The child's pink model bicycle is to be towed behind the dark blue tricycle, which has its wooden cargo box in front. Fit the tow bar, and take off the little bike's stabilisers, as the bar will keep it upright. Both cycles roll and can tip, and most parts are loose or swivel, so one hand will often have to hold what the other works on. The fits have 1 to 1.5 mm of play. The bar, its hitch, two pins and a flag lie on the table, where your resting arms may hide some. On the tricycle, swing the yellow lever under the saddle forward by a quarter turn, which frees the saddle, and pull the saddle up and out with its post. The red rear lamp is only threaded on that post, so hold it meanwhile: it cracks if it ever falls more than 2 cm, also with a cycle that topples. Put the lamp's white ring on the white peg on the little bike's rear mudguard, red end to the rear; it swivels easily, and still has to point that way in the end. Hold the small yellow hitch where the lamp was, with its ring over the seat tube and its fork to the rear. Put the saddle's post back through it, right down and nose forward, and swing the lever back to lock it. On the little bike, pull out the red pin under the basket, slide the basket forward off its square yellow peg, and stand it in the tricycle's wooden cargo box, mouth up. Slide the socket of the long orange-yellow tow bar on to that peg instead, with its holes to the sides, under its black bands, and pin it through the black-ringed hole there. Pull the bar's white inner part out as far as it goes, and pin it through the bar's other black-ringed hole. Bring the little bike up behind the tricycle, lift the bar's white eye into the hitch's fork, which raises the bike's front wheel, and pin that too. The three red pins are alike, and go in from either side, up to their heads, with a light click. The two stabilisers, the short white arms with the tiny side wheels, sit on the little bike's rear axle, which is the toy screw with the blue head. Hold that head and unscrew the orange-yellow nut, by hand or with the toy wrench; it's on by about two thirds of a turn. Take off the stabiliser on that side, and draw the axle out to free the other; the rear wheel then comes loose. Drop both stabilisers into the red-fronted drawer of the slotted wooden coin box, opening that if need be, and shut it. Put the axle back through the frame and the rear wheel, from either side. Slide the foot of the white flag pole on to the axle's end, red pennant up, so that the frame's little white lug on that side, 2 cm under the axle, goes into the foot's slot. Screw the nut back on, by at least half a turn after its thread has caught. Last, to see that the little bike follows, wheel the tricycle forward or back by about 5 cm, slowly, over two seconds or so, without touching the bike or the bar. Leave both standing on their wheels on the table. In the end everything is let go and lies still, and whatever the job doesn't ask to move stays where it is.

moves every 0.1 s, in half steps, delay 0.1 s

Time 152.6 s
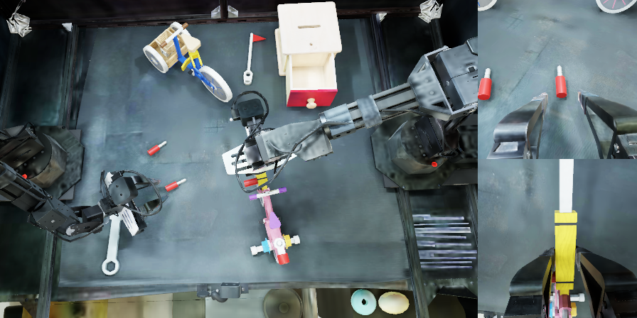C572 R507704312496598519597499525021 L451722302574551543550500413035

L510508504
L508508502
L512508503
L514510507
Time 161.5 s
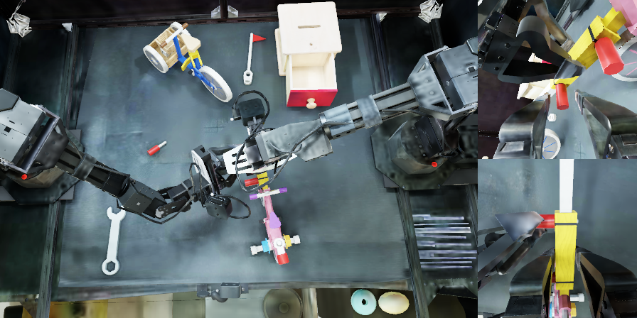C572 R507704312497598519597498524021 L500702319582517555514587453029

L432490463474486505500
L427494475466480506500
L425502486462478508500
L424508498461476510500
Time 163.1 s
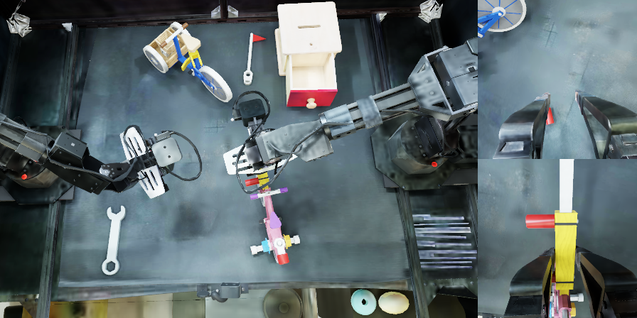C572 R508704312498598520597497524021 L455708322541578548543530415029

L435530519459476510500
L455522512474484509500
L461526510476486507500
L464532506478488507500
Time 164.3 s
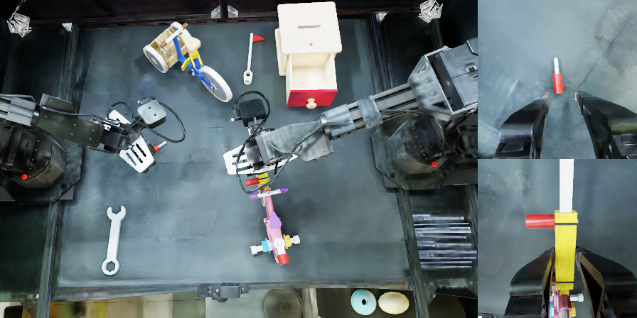C572 R508704312498598520597497524021 L441717327525594522563501422029

L488528501490496506500
L490522502494498506500
L490516500
L492512496
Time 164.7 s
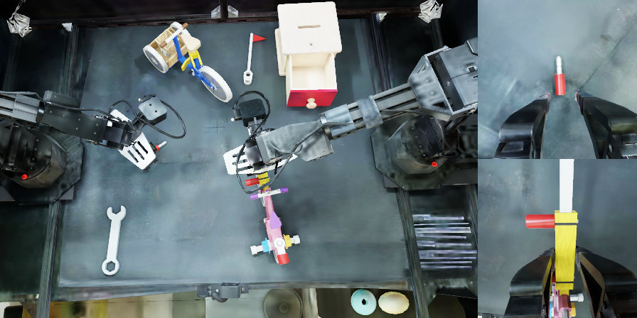C572 R508704312498598520597497524021 L441719327523596518566499425029

L492512496
L492512498
L492510498
L492508498
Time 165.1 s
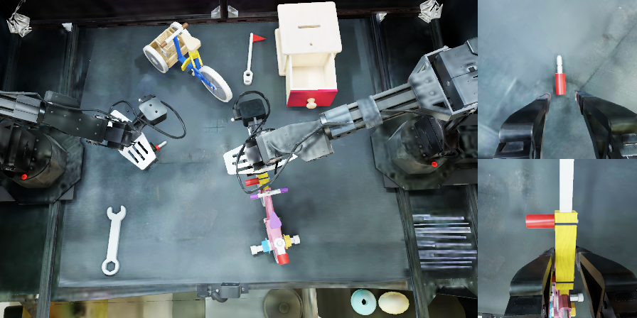C572 R508704312498598520597497524021 L440720327522596518566499425029

L498506498
L498504498
hold
hold
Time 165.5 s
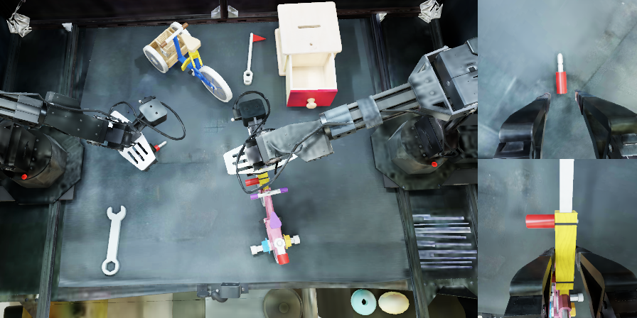C572 R508704312498598520597497524021 L440721327521596518565500424029

hold
L502510502
L504518502
L504522504
L504514504
L504512506
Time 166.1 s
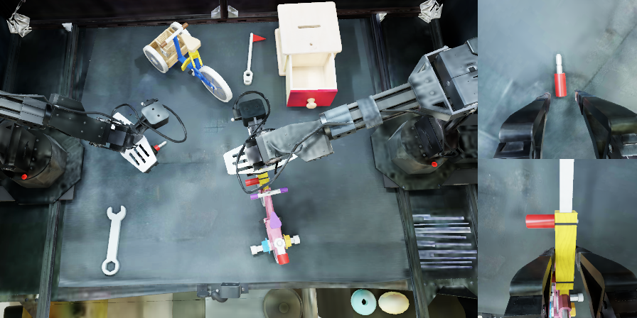C572 R508704312498598520597497524021 L440724327521596517564500423029

L504512506
L504516506
L504516506
L504512506
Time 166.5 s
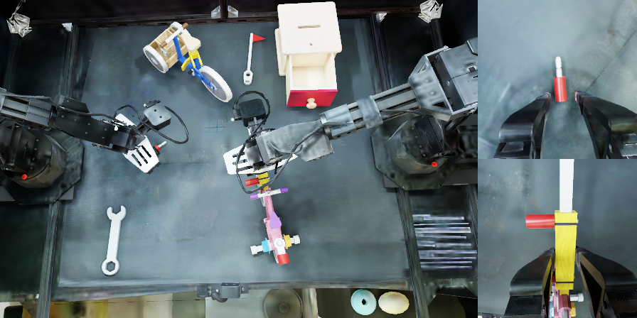C572 R508704312498598520597497524021 L441726327521596517564500423029

L502506506
L500502504
hold
hold
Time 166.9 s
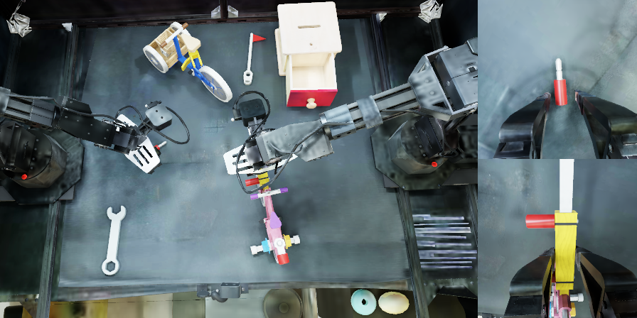C572 R508704312498598520597497524021 L441727327521596517564500423029

hold
hold
hold
hold
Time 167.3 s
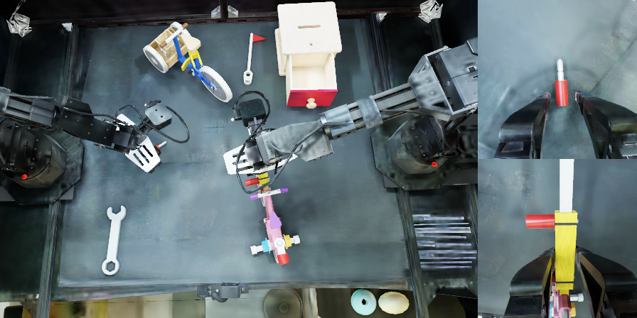C572 R508704312498598520597497524021 L441727328521596518565500424029

hold
L500500500500500500471
L500500500500500500471
L500500500500500500483
L500500500500500500487
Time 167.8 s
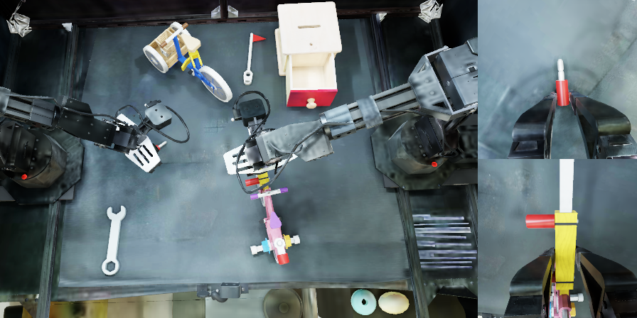C572 R508704312498598520597497524021 L441727328521596518565500424013

L500500500500500500487
L500500500500500500487
R490494498504492504490 L500470504496502496490
R480486495510484506490 L500440508492506494490
R474482493514480511490 L501422512492506490490
R462482494512478511490 L511422529489508483490
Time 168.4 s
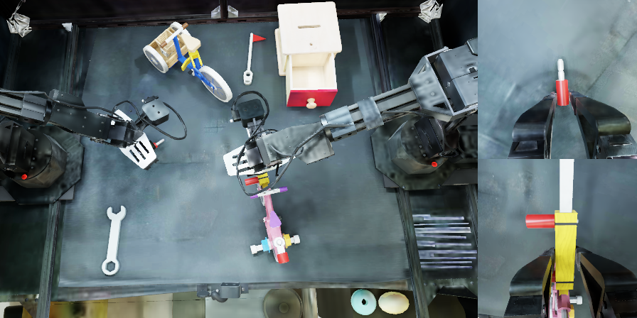C572 R507703312496597523596498528021 L440722329522596515563497423013

R454484500508474508490 L518426545487512479490
R448488504506474506490 L519428559483512477490
R458494504504482504490 L516446543487506481490
R458496508502484502490 L516452547487504481490
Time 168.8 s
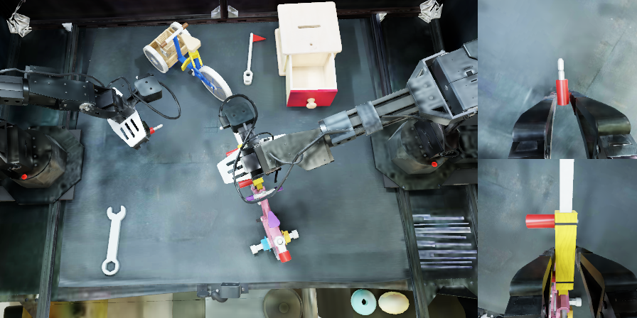C572 R502701311489596526591500542021 L440713336531595505557486419013

R453498516500484502490 L515452555487510479490
R447500520500482502490 L514448575485510477490
R457498516500488502490 L515458559489506481490
R457498518500490502490 L519460555487508481490
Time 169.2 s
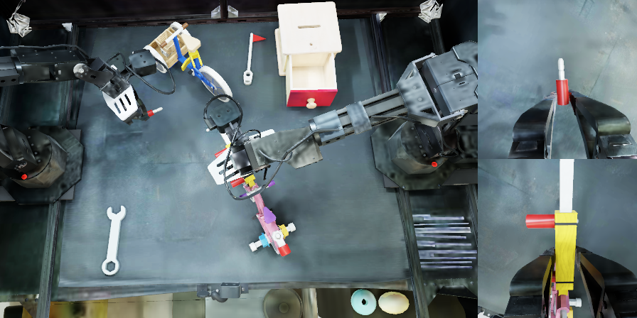C572 R496701313486596525586499552021 L440707345539592494550474417013

R455496520498488502490 L521460559487514481490
R449496524498488504490 L522454575485512479490
R459496522500492504490 L519462557489508483490
R461496524 L538464550489510481490
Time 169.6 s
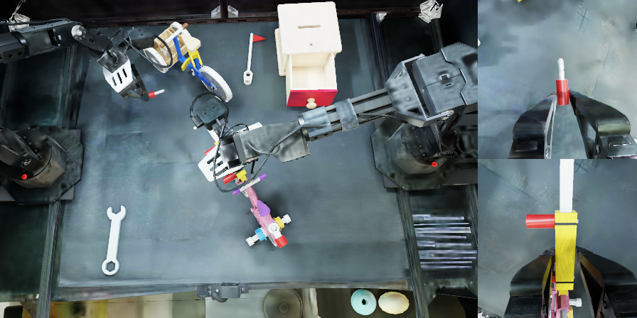C572 R490702315484596523581499558021 L442702355546587483542462417013

R459498526500494502490 L556464549487514479490
R452496534500494502490 L565462557485516477490
R454498550500500502490 L562468547491510482490
R455496560 L559476533497504488490
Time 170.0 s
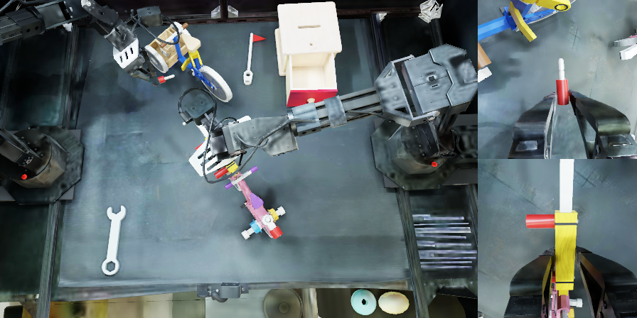C572 R485702319483596523579499562021 L449699363552581472532451419013

R465494570500514504490 L541480514500502492490
R475496571500518504490 L528480505502504494490
R483496553500516504490 L520480501502502494490
R492496544500516504490 L516482501502502494490
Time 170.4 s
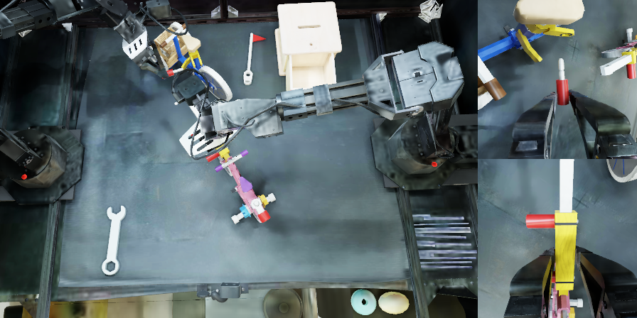C572 R481702329485596524582499557021 L453698366553579471531450419013

R498494536500516504490 L514482499502502494490
R500496536500518502490 L514482501502502494490
R502494536500516502490 L512486501
R501494528500512502490 L508488498
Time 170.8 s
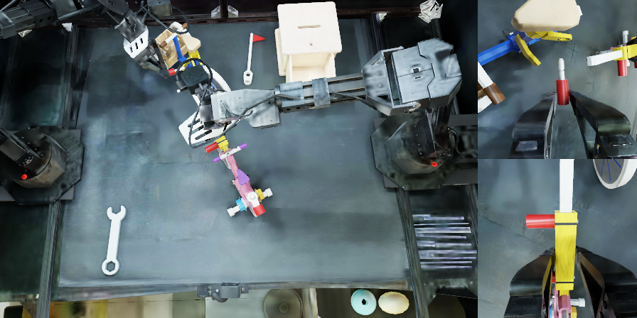C572 R482702333486596525587500549021 L454697367554579471530449419013

R501494522502510502490 L502494500
R505494520502512502490 L500496500
R509494520500512502490 L502496500
R511494523500512502490
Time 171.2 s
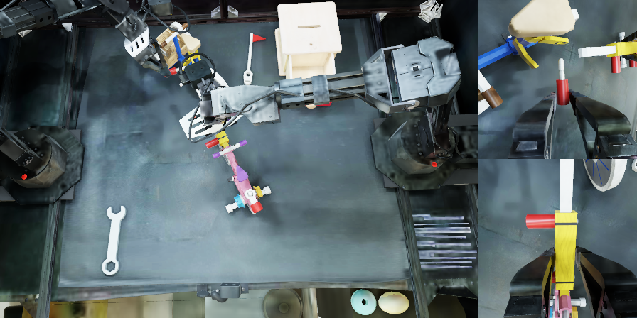C572 R483702336488596526590499544021 L455697367555578471529449419013

R509492520500512504490
R505490516502508504490
R501490514
R497490514
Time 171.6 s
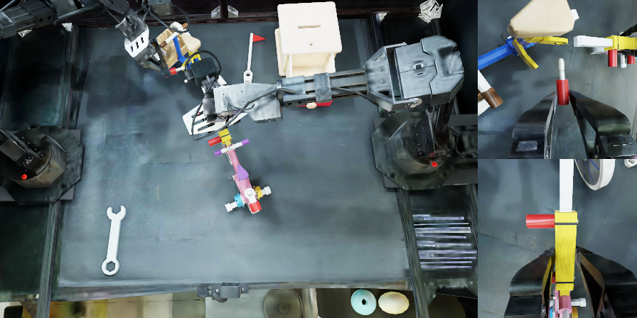C572 R485703337489596526592499540021 L455697367555578471529449419013

R497490512
R497490512
R497488512
R497492512
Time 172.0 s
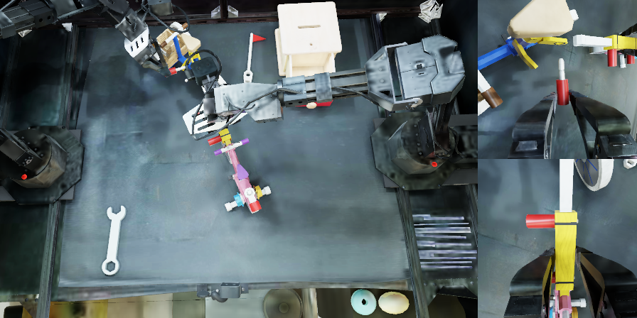C572 R485702338489596526592500540021 L455696367555578471529449419013

R498494506
R498496502
R500496498
R498496496
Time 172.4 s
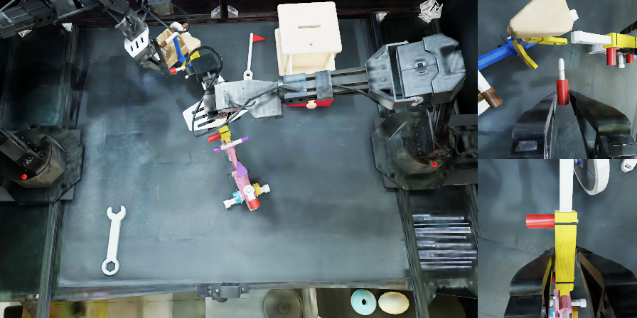C572 R484702339489596527592500539021 L455696367555578471529449419013

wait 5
R498500504
R496500510
R493498516502500502490
R493500518
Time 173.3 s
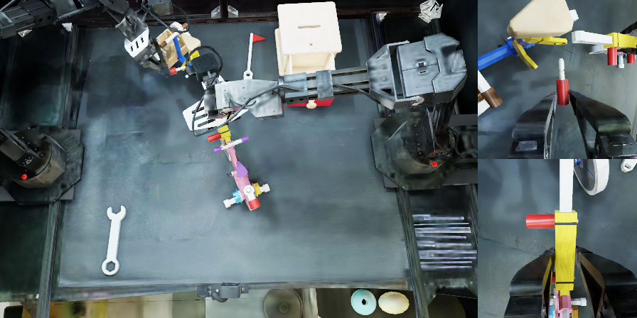C572 R484701339488596527592501539021 L455696367555578471529449419013

R493498516
R493500512
R496500508
R494500506
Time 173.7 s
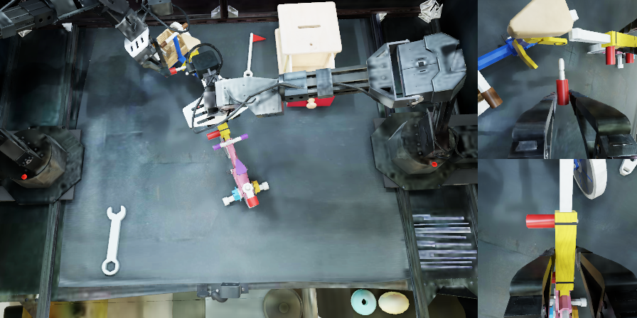C572 R484701340488595527592501538021 L455696367555578471529449419013

R496498506
R496498506
R496498506
R498502506
R498502502
R500504502
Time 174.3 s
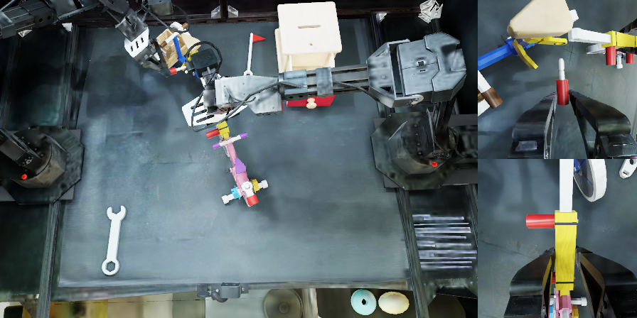C572 R484701341487595527592501538021 L455696367555578471529449419013

R500504498
R500506500
R500506498
hold
hold
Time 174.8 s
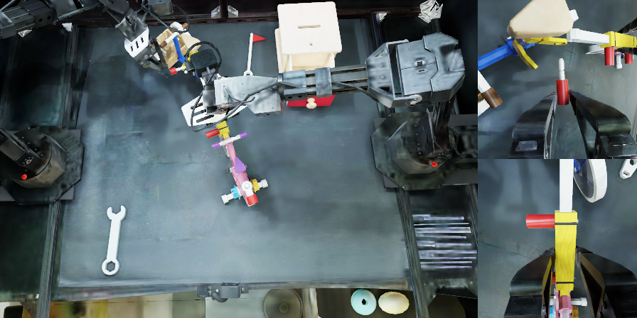C572 R484701341487595528592501538021 L455696367555578471529449419013

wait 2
R498500506
R496498510
R497498512
R497498516
R495498516
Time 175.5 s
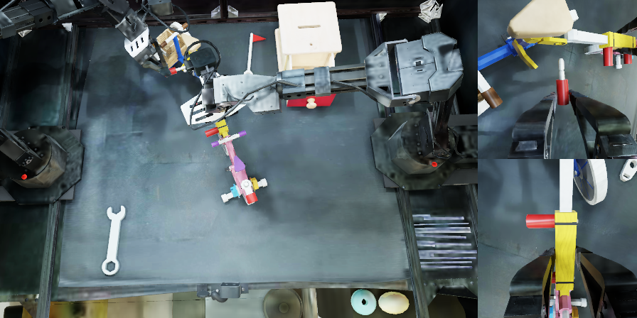C572 R483701342487595528592501539021 L455696367555578471529449419013

R495500514
R497500514
R495500516
R497498514
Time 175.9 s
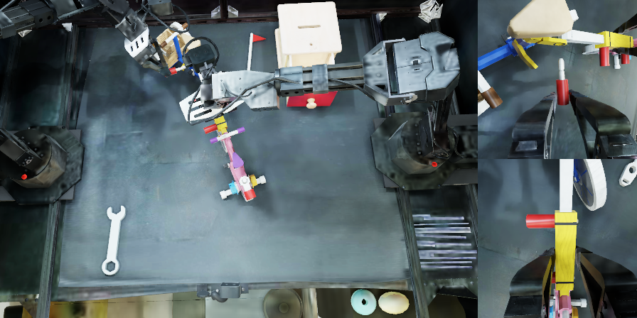C572 R482701344487595528592501539021 L455696367555578471529449419013

R498498510
R500500504
hold
hold
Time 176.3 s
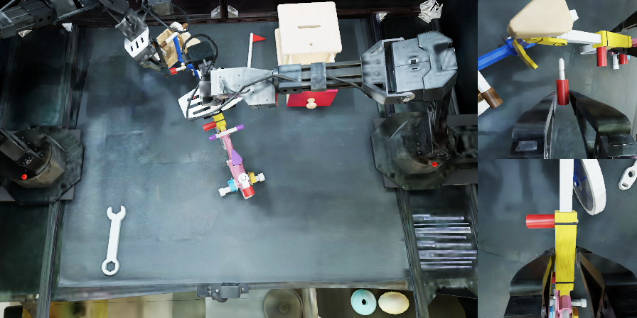C572 R482701346487595528592501538021 L455696367555578471529449419013

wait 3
L504500502500502500490
L510500506500504500490
L512502507
L512506507500506502490
L514510509500506502490
L512510509
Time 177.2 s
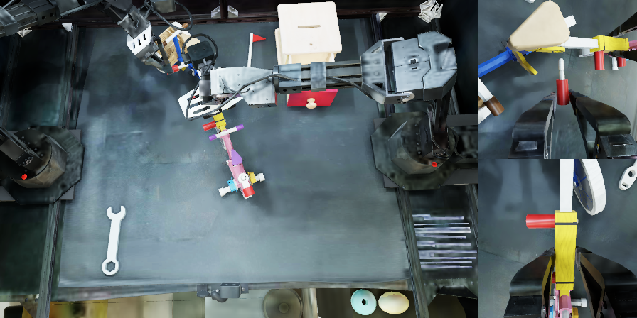C572 R482701346487595528592501538021 L457695368555578470527450418013

L506510506
L502508502
L500508502
L500508502
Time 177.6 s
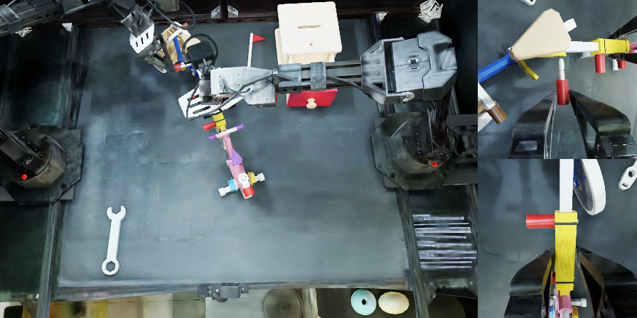C572 R482701346487595528592501538021 L458695368555578470526450417013

L500508502
L500508500
L500504500
L500502500
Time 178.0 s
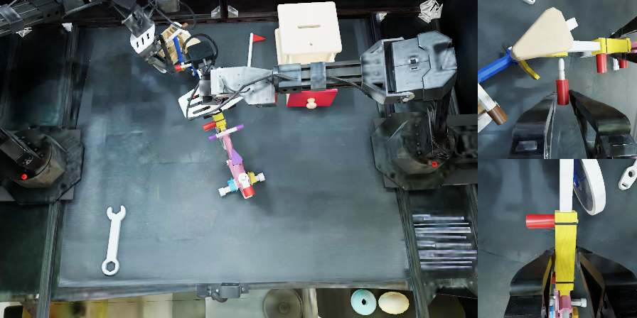C572 R482701346487595528592501538021 L458696368554578469526450417013

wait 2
L506502502
L512500507
L512500503
L512500503
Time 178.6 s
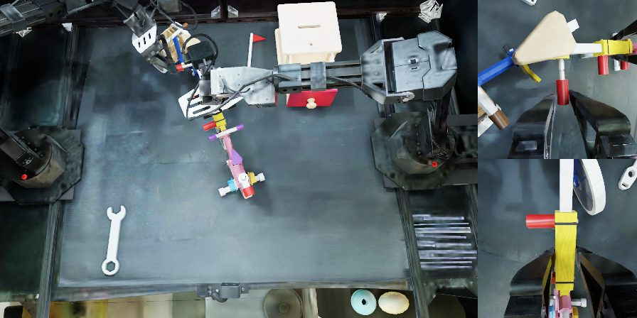C572 R482701346487595528592501538021 L459696369554578469525450417013

L514500505
L512498505
L512498505
L514500505
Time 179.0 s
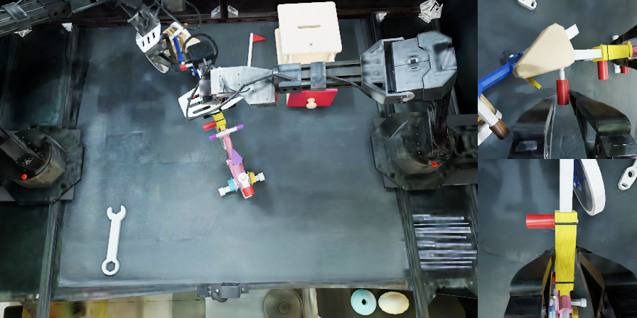C572 R482701346487595528592501538021 L461696369554578469525450417013

L512500503
L514500503
L516500503
L514500503
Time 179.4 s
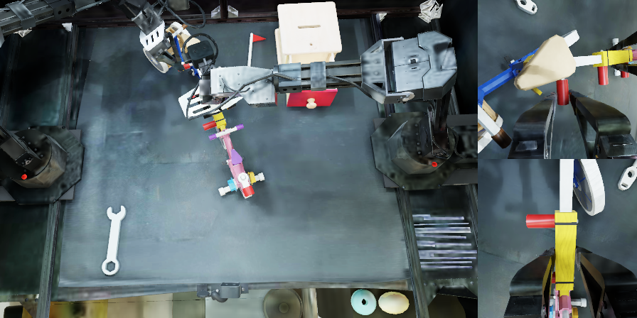C572 R482701346488595527592501538021 L463696370554578469525450417013

L514500501
L514500503
L512500503
L508500500
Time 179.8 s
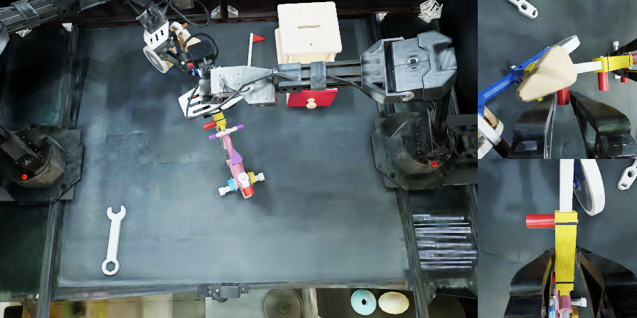C572 R482701346488595527593501538021 L465697371554579469525450417013

L506498500
L500500500
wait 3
L500500500500500500517
L500502500500500500517
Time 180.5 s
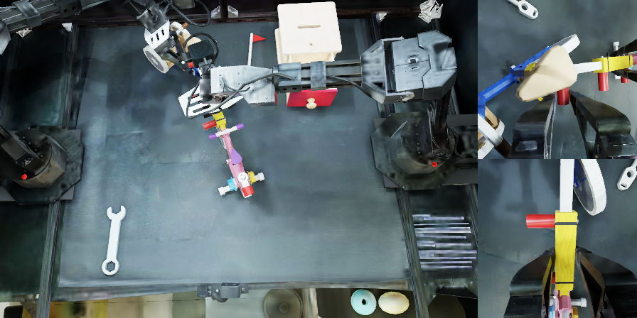C572 R482701347488595528593501538021 L466697371554579469525450417014

L500500500500500500514
hold
R504500502
R506502502
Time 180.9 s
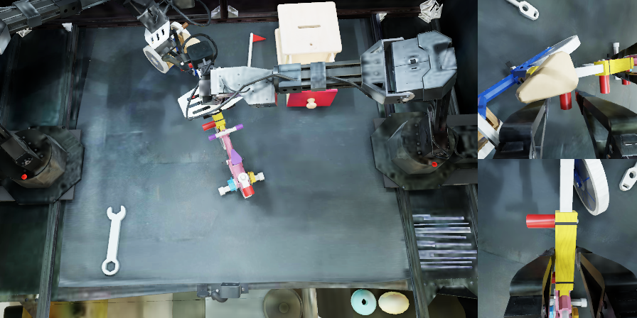C572 R481701346487595528592501539021 L466697371554579470525450417029

hold
R502498502500500500524 L488486505
R502500500500500500524 L479472511
R504484498500502500520 L471454517508488494500
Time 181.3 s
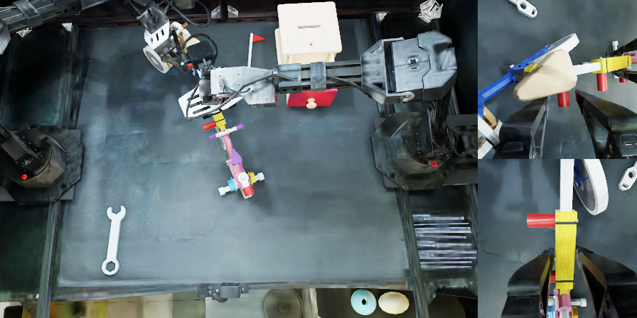C572 R482701346487595528592501539032 L465696371553579468525449417029

R506470492 L465440526517474489500
R504458490 L461438516523466483500
R503450484 L462446504523464483500
R501452484 L471470471521468481512
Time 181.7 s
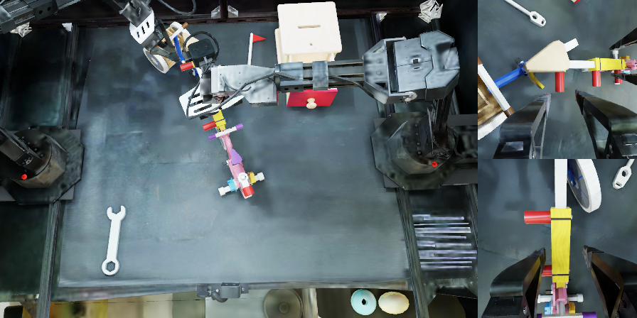C572 R483698346489595528593499538044 L460688373561577483532456416029

R501454484 L483490443519472481512
R499460488 L493502432517478485508
R498472492 L499516428513484487500
R496482494 L501526430513486487500
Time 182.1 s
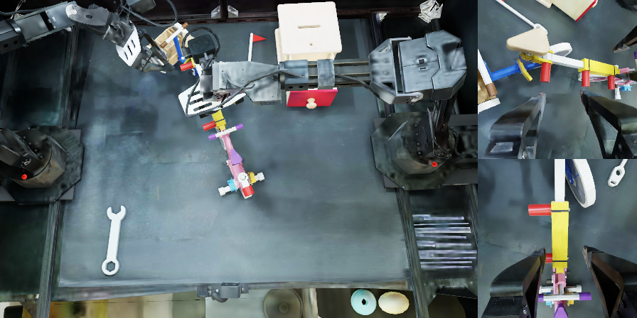C572 R484692344489595528593500538044 L458685365570571502541462417041

R496490496 L503536428511486486500
R496490496 L502526450506490492500
R496492496 L502528450510496494500
R498490498 L503536446514500495500
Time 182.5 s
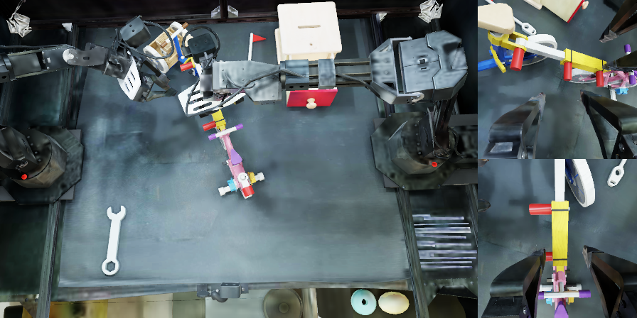C572 R484692344489595528593500538044 L459689353575565510543464417041

R498492498 L507542430520504493500
R498494498 L504532450514502495500
R498498496 L504530454516504495500
L502538450520508495500
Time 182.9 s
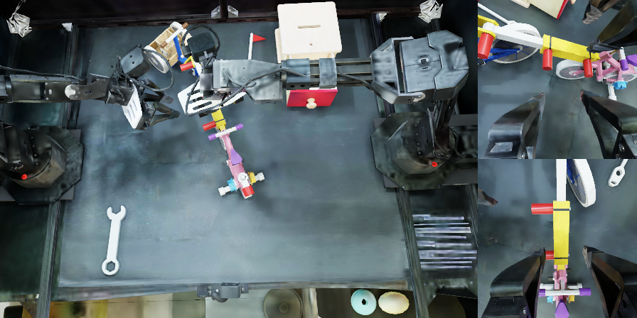C572 R483691343488595528593501538044 L461694343578561514539470413041

L507542436524512495500
L507546430524512497500
L509546432524510495500
L507550430524510495500
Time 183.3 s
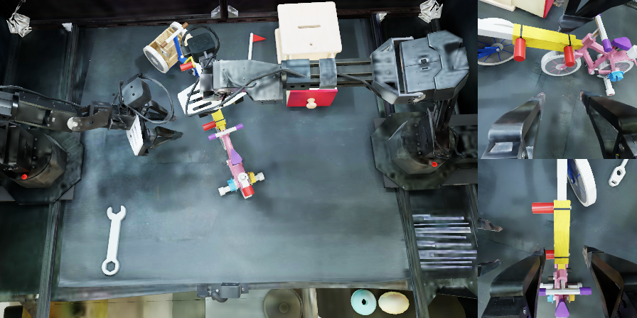C572 R483690343488595528592501538044 L463699331582555517532480408041

L504536458516506497500
L504534458516506497500
L508540452518504495500
L511546432520508493500
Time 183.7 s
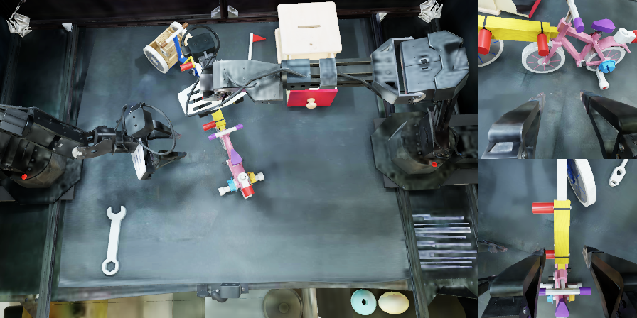C572 R483690343488595528592501538044 L465704322584550519528489405041

L506534448514506495500
L512532455516504491500
L520534453521502487500
L527532435523506481500
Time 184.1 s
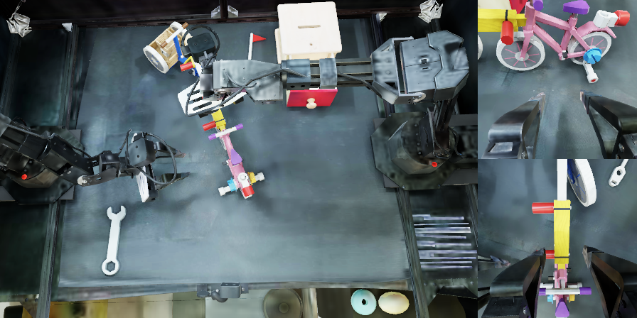C572 R483690343488595528592501538044 L467710313587545521524498403041

L539528434523502475500
L547526446521498471500
L542518462515496475500
L541510476511494475500
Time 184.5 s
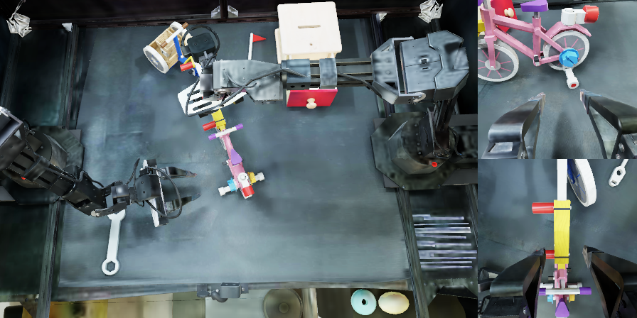C572 R483690343488595528592501538044 L474716302592530525523508403041

L541506488507492474500
L540504494507492474500
L528500495505494480500
L524498501503494482500
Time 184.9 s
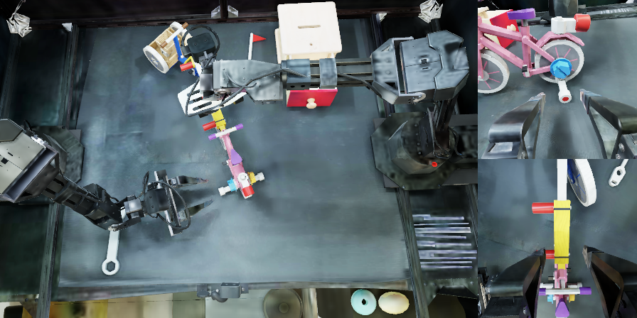C572 R483690343488595528592501538044 L481718300594515530529509405041

L520496503501494484500
L518496507501494486500
L518496507501494486500
L518496511501494486500
